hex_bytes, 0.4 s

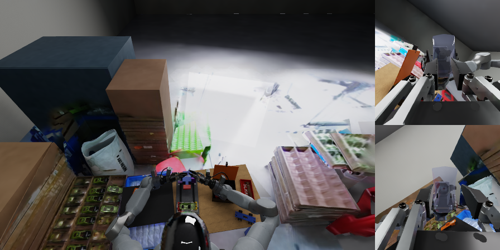R 14 1088 609, -88 -35 32, 6 60 80, 46. L -14 1097 599, 96 -25 11, -6 -59 -81, 23. Camera 1436, 0 71 71, 100 0 0

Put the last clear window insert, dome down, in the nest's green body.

7FC7F78058047F080EDC48067EE7F58137FE801DF9
